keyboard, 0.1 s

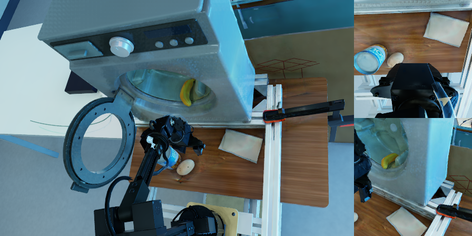R -264 681 240, -1 100 -5, 98 0 -21, 39. Camera 812, -37 83 41, 91 41 0

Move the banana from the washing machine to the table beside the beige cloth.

> a3 r4 w11 i2 q1 x1
